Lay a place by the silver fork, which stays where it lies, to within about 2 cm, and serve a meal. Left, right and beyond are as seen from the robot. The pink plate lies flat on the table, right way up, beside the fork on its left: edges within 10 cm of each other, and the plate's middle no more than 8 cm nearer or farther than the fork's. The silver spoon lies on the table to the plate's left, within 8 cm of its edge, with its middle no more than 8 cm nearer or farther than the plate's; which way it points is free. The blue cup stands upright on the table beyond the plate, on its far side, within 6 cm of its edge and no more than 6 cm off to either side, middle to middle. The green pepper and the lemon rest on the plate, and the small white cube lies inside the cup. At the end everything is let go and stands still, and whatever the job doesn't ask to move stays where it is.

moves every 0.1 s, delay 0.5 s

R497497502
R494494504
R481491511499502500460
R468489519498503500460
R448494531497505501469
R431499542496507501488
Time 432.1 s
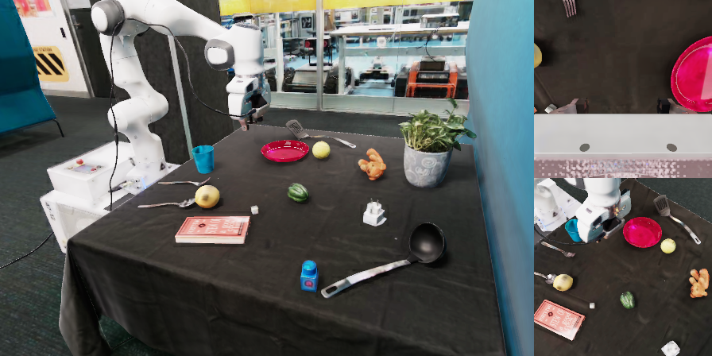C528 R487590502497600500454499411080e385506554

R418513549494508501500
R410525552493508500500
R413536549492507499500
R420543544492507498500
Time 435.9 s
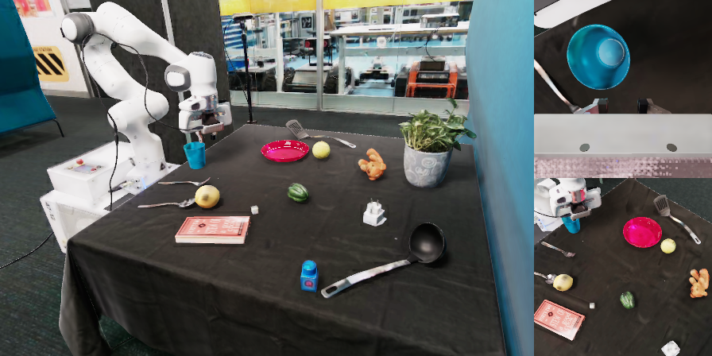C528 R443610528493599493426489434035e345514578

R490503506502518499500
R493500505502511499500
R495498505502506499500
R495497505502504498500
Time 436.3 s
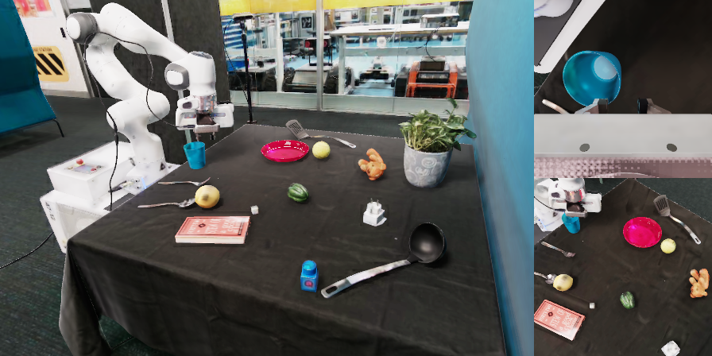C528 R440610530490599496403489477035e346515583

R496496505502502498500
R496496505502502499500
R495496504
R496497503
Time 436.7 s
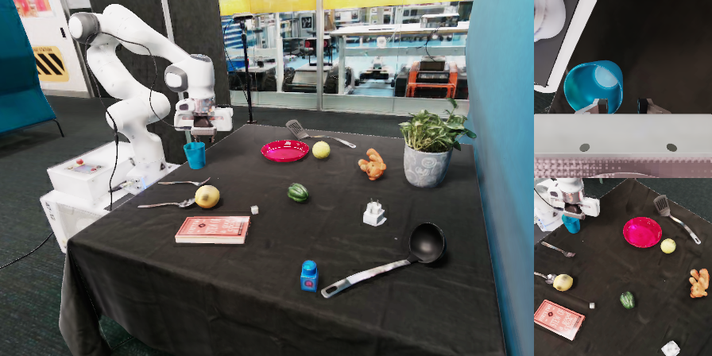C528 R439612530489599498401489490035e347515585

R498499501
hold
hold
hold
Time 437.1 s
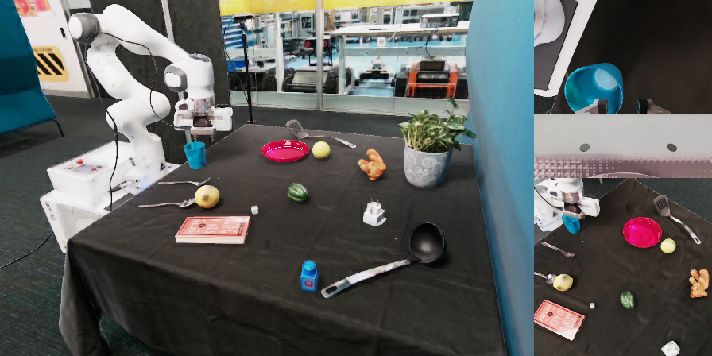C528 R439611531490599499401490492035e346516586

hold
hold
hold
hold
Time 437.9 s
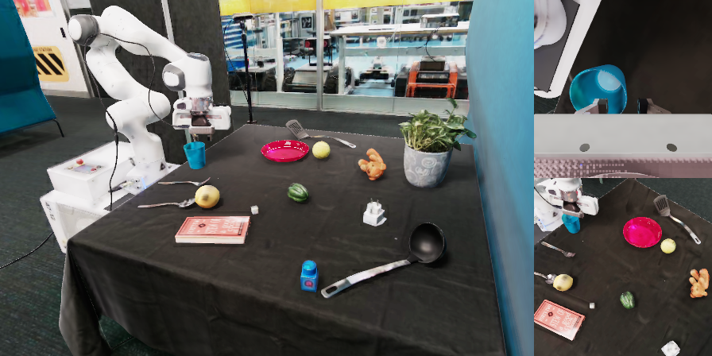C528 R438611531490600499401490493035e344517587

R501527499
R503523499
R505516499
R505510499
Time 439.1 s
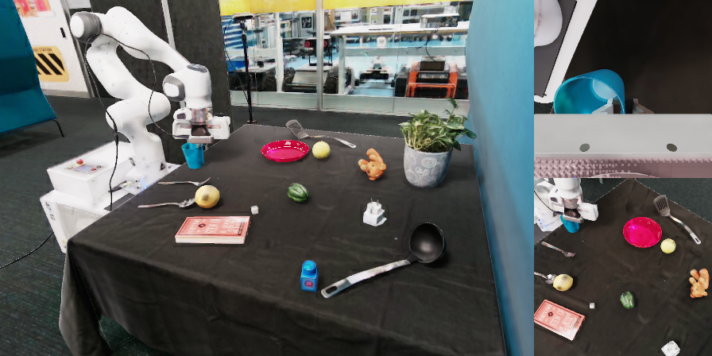C528 R436619531490600499401490493004e348515585

R503486500
R502476500
R502472500
R500471500
R498476500
R495482499
R493486499
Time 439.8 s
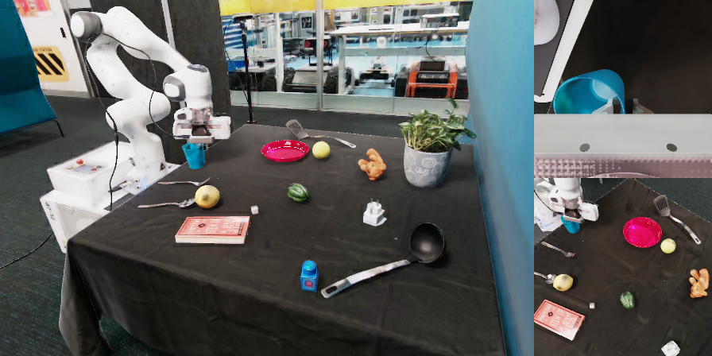C528 R437619531491600499401491492004e348515585

R492487499
R492487500
R492487500
R494488499
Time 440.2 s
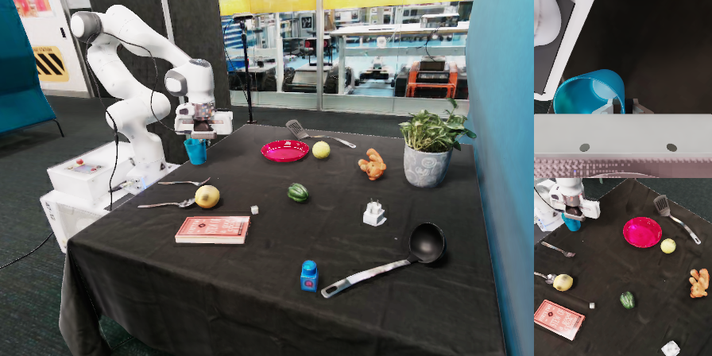C528 R439615531490600500401490492004e348515585

R496489499
R498493499
R498497499
hold
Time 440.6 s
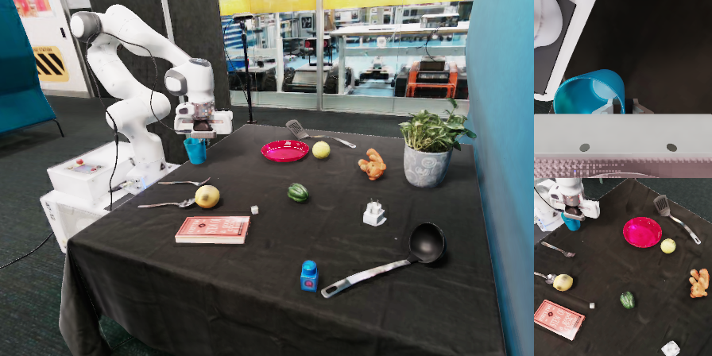C528 R438615531490599501401490493004e348515586

R499503500
R500504500
R500504500
R501503500
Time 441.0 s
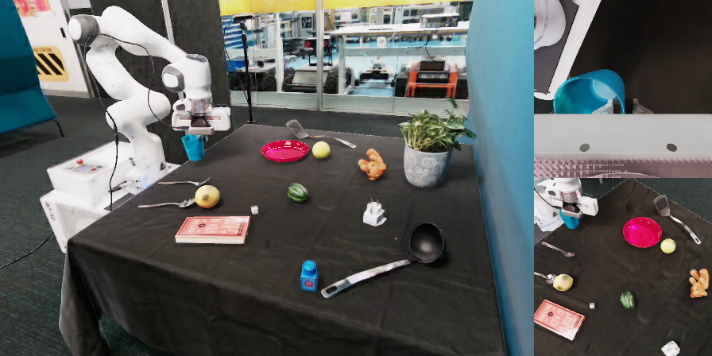C528 R437611531491600500401491493004e344517588

R502502500
R503502500
R503501500
R503501500
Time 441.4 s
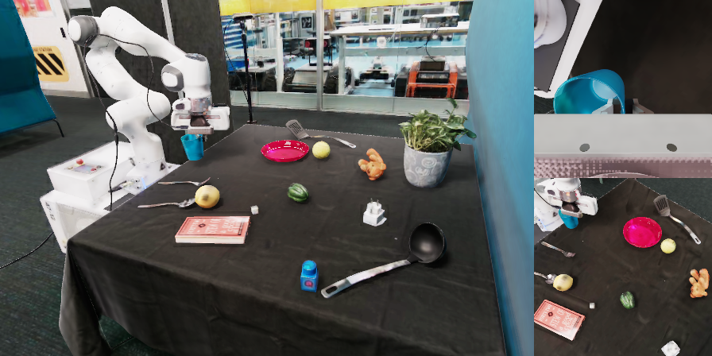C528 R437611531491600499401491492004e344518588

R506497499
R510493498
R524489493
R538485488
R559489481
R575495476502501503497
R587502470503501504497
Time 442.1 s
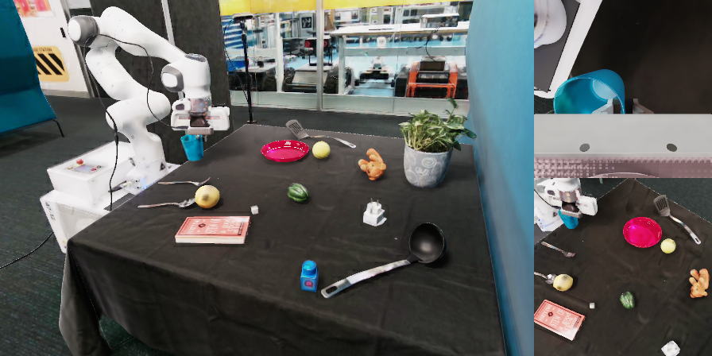C528 R437611531491600499401491492004e344518588

R595508467503502505497
R598510466504502505497
R598511467504502504497
R587510472504502503497
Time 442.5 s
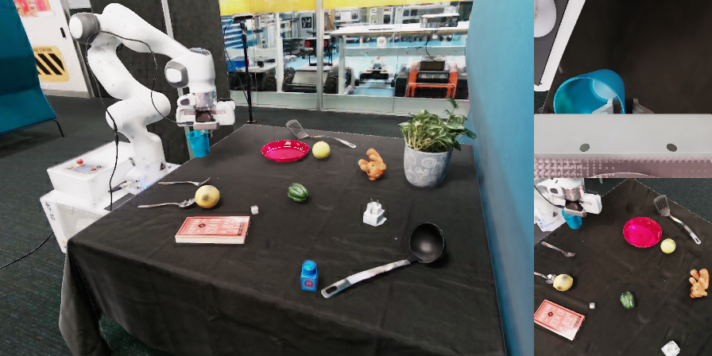C528 R447605528495600497401495491004e352513582

R577510476503502503497
R556519483502502502497
R539527489502502502497
R523530495502502502497
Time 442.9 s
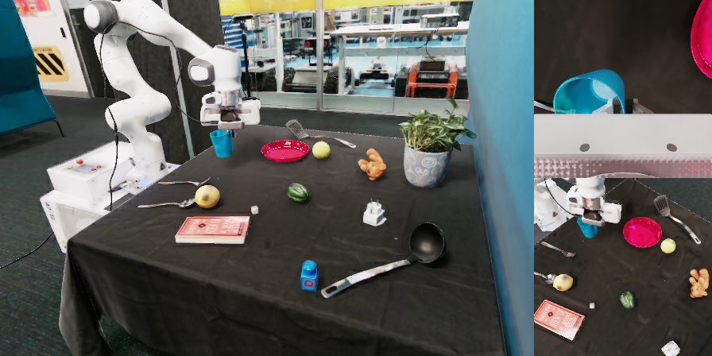C528 R469605520493600497401493491004e372507570

R513530498
R509524500
R507518501
R506511501
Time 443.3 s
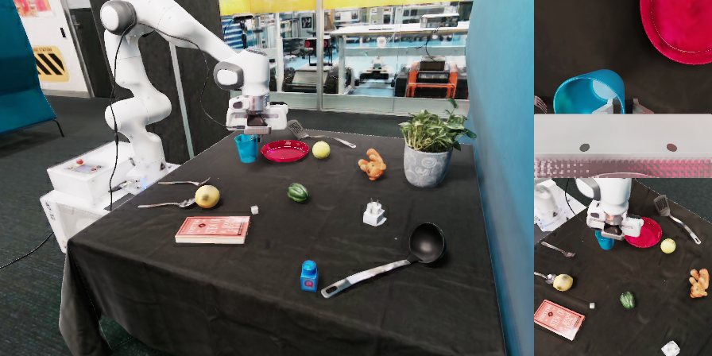C528 R489609513492600498401491491004e391507555

R505506501
R504504502
R504503502
R504503501500501500523
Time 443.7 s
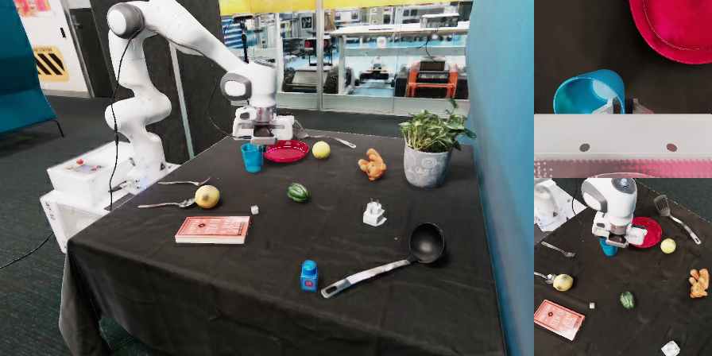C528 R492617512490600499401490491004e398509550

R503503500500501500523
R503502499501501500516
R502501498
hold
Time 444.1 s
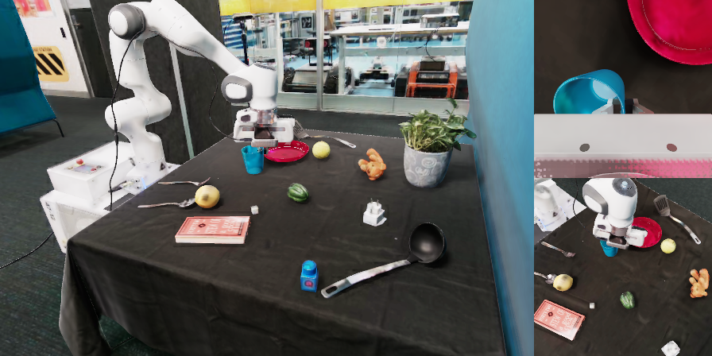C528 R492619512490600499401490491004e399509549

hold
hold
R499499502
R499499502
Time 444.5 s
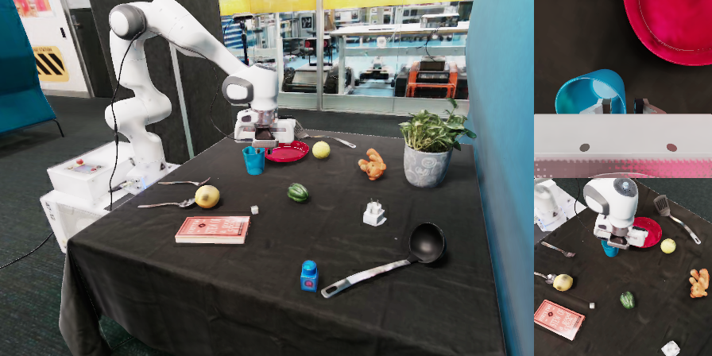C528 R493619512490600499401490492026e400509548

R499499502
R499499502
R499499501
R499499501
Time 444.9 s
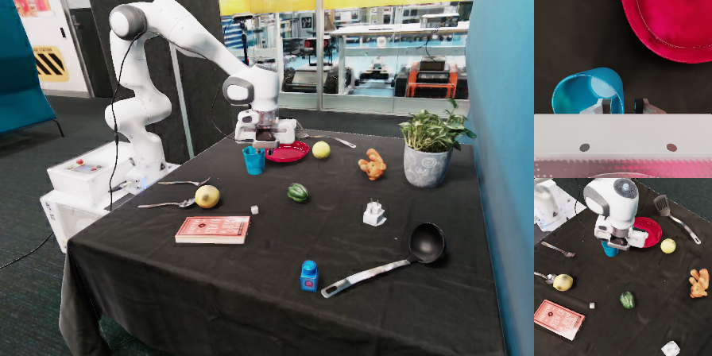C528 R493620512490600500401490493026e400510548

R499499501
R499499501
R499499501
R499499501
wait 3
R500493501
R501487501
R502472501
R502458501
R502455505498495500500
R502457510497492500500
R502472522496482501500
R503485532496474502500
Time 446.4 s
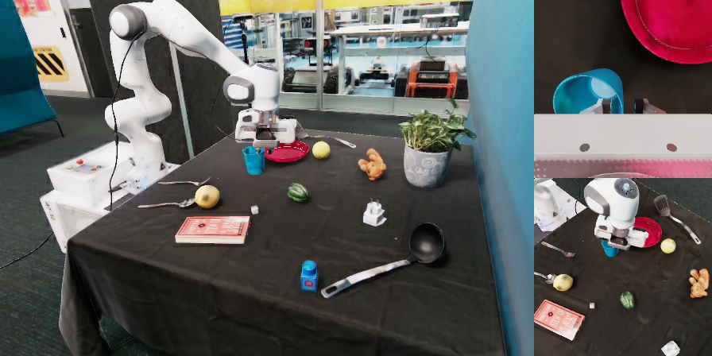C528 R494618512490599501401490493026e399509548

R504495543494464503500
R505499548492457504500
R504500552490453504500
R503499553489451504500
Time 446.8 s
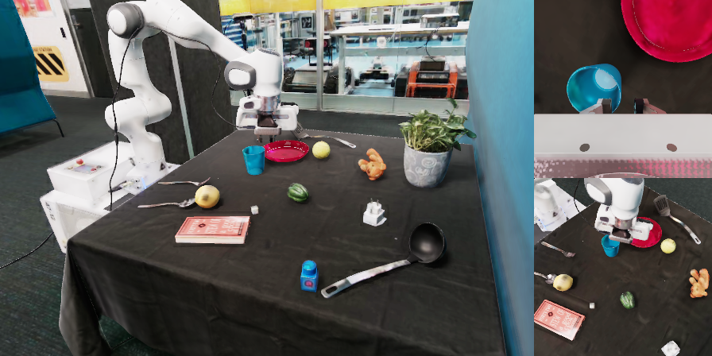C528 R496606514489599499402489486026e397508551

R503501553489449503500
R503504552489449503500
R504515551490448502500
R506526551490448502500
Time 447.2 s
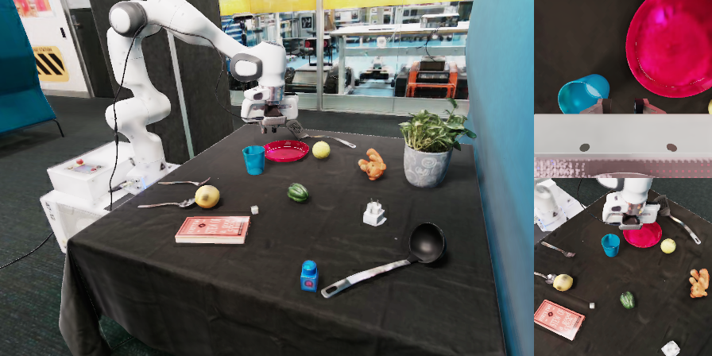C528 R499605527488599494412487454026e396508554

R507538550491449502500
R509547551492450502500
R511545545494456502500
R512540540495461502500
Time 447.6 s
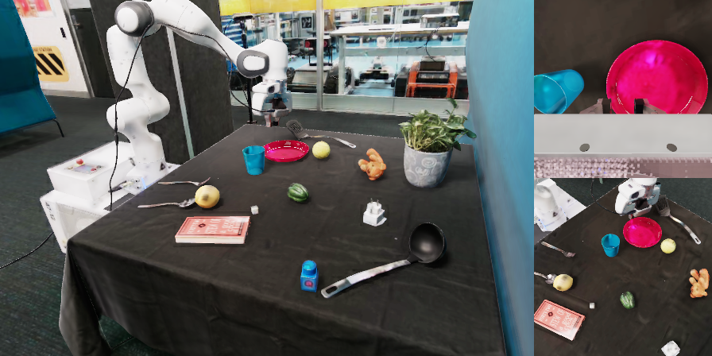C528 R502606548491597479452478415026e397508558

R510527527497472502500
R509516518498480501500
R507508509499488499500
R507503504499493498500
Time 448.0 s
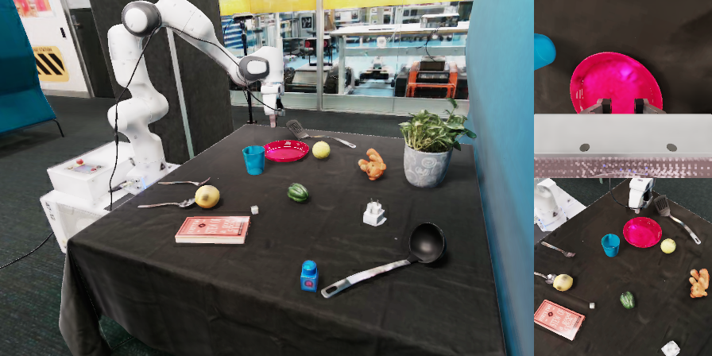C528 R503615564501595469498469405026e400509560

R507502502499495498500
R506502502499496498500
R506503502499496498500
R505503502499497498500
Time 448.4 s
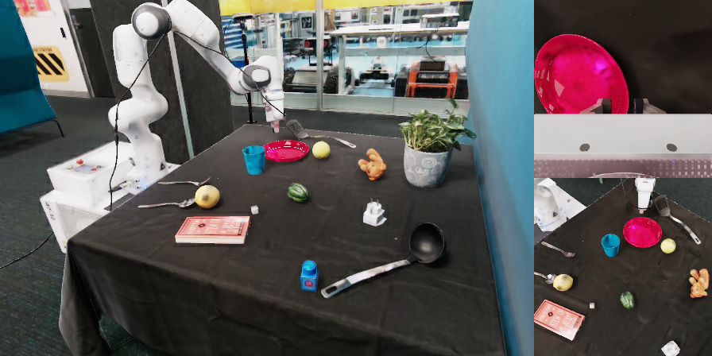C528 R504621570505594467520467408026e404510559

R504504502
R503504502
R502503502
R501502501
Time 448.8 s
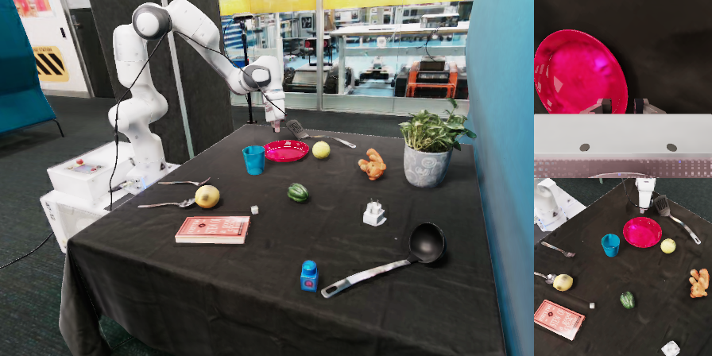C528 R505621570506594467522467408026e405510559

hold
hold
hold
hold
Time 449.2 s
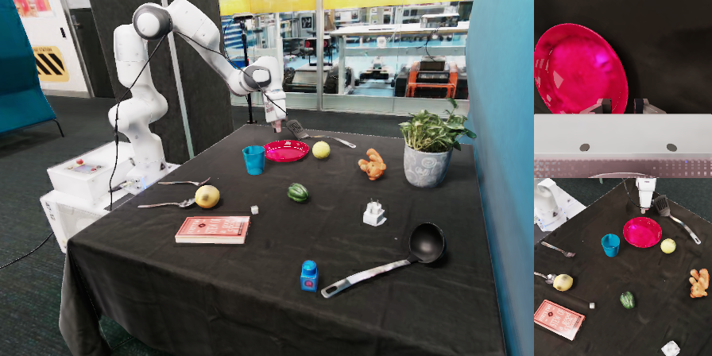C528 R506622571508594467524466409026e405511559

hold
R499502500
R499504501
R500516498
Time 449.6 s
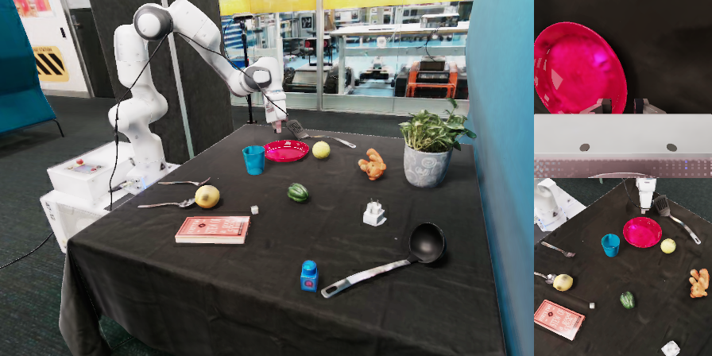C528 R506622571508594467524466409026e406511558

R501527495
R501532492
R501534490
R501527490
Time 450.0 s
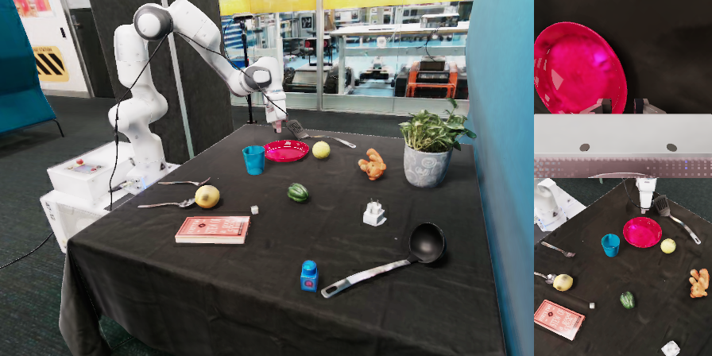C528 R506622571508594467523466409026e406511558

R501520492
R500510495501500500474
R501504497501500500474
R499502498500500500488
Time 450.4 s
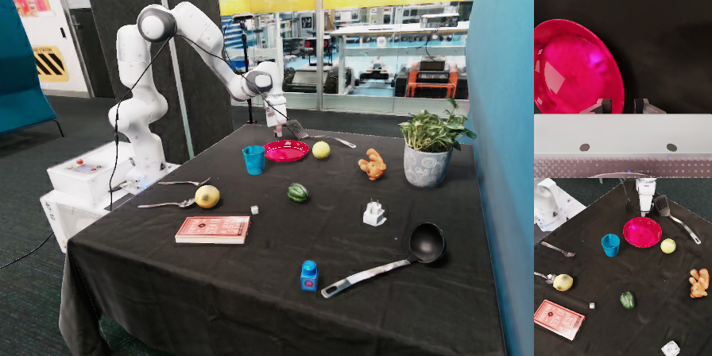C528 R507628570509594466523465409026e409513557

R497504498500500501493
R497504498500500501493
R497504498500500501493
R495502499
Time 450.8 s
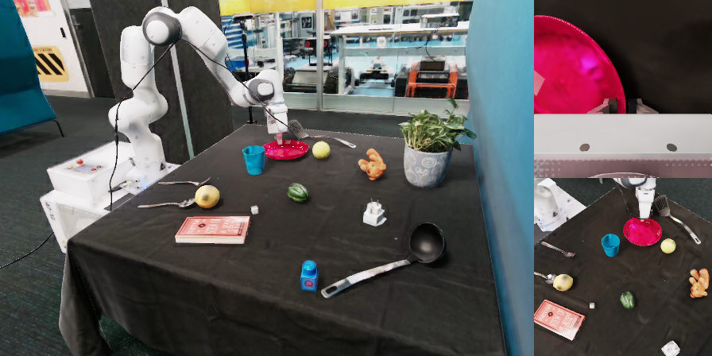C528 R507633568508594467523466409011e414515554

R493501500
R491494501
R489487502
R489475502
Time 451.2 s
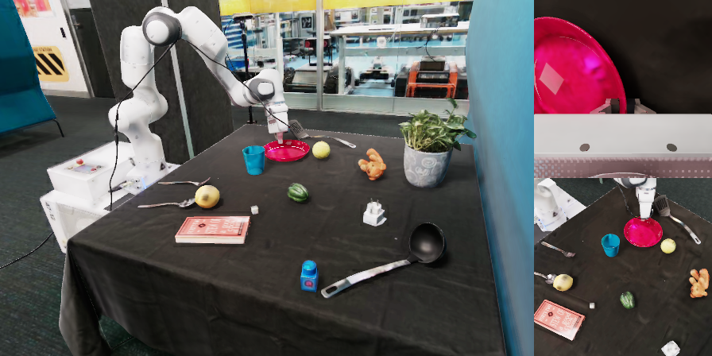C528 R508633568509594467523466409008e413515554

R488463502
R488456501
R488454500
R487464500
R487475499
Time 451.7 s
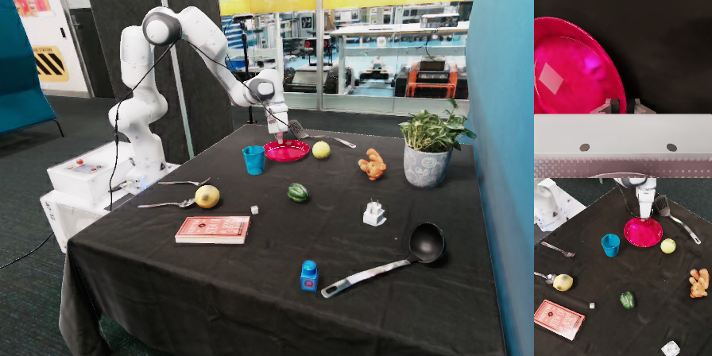C528 R508633568509594467523466409008e413514555

R487485499
R488489498
R489489498
R490488498
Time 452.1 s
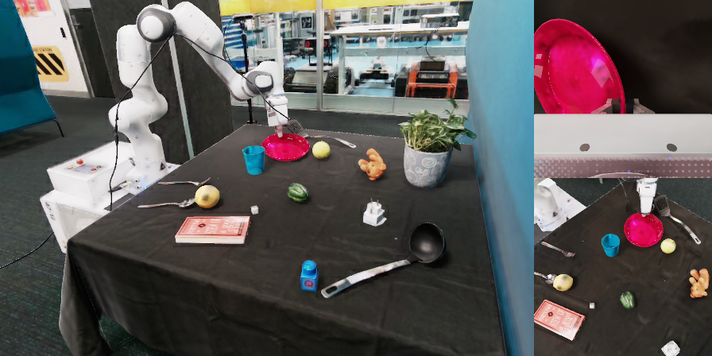C528 R508625569509594468523467409006e408512557

R492488498
R494490498
R496493498
R498498498
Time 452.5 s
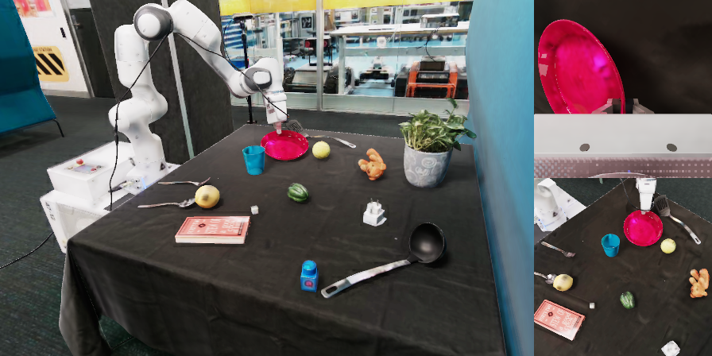C528 R507623569509594467523466409005e406511558

R500501498
R501503499
R502503500
R503502502
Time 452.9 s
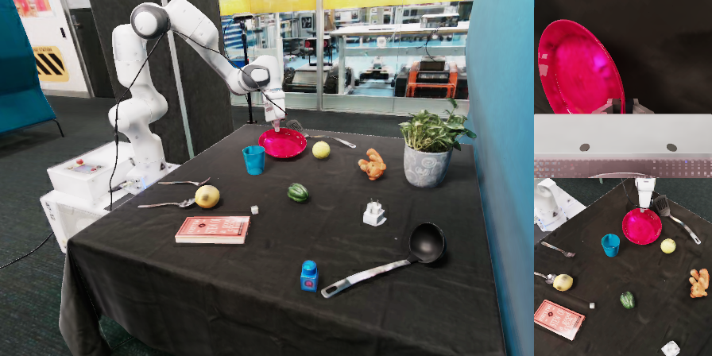C528 R505620569508594467524466409005e403510559

R503502502
R503502502
R503502502
R503502502
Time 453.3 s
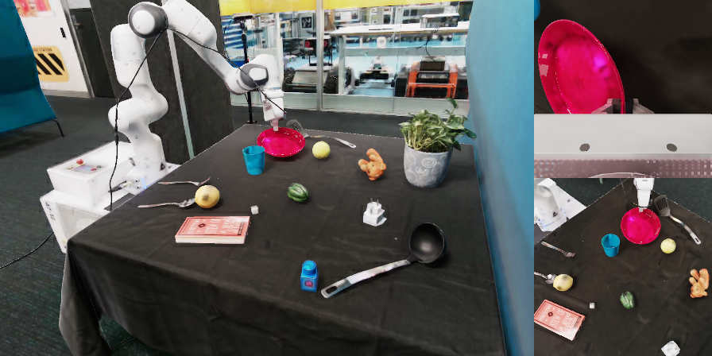C528 R504619568508594466523465409005e402509560

R503502502
R503497502
R503492502
R502476501
R500462499
R488448494499502499497
R475439490498505499497
R453436482496509499497
R435437476496511499497
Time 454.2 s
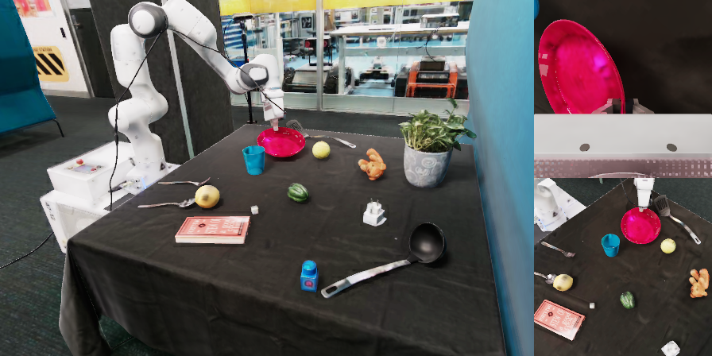C528 R504619569508594467523466409005e401509560

R417452470496514499497
R405465468496516498497
R401487469496517498497
R401504470497516498497
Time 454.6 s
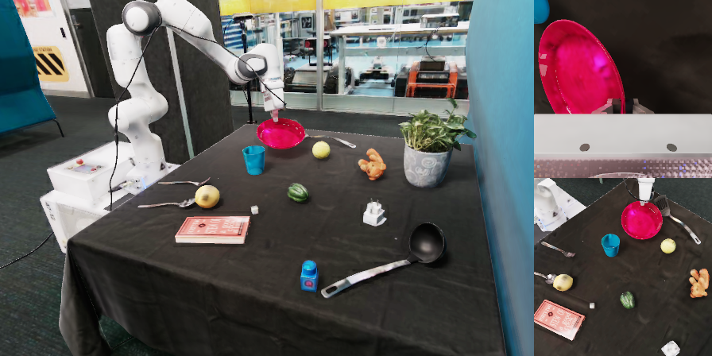C528 R503608569506595471522470407005e394508563

R413524474497514497497
R425538478498513497497
R446546485498510497497
R464550490499507496497
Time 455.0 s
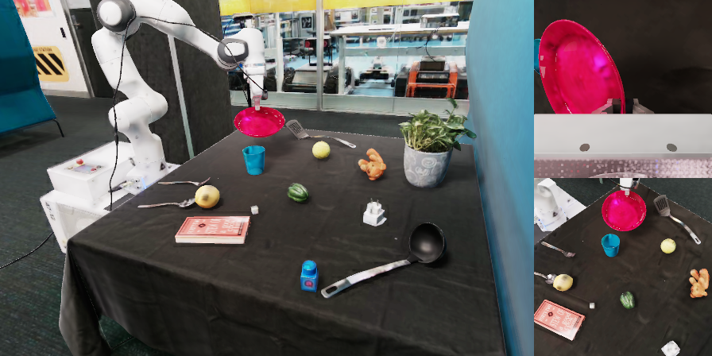C528 R481594561500595468507468405005e369507572

R481550495499504496497
R490550499500503497497
R496549501
R500550501
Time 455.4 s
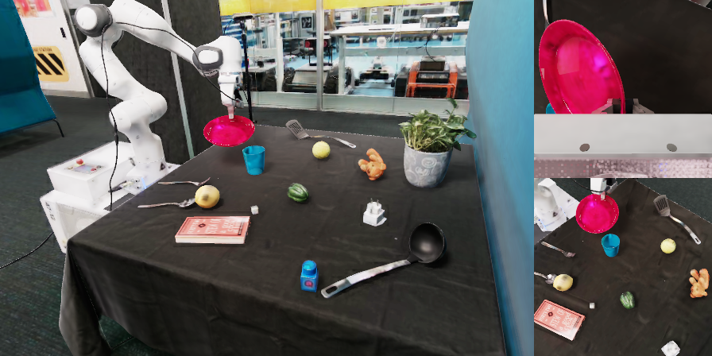C528 R461601555495594467497467406005e352511577

R502544500
R503537499
R502529499
R500525499
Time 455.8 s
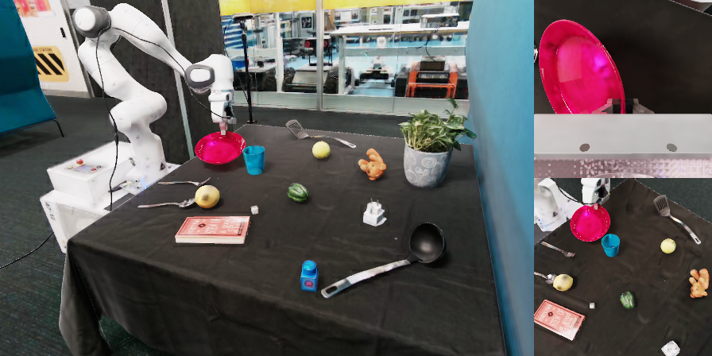C528 R454618553497594467492467406005e352511578

R499519499
R499516499
R498513499500501501523
R498512498500501501523
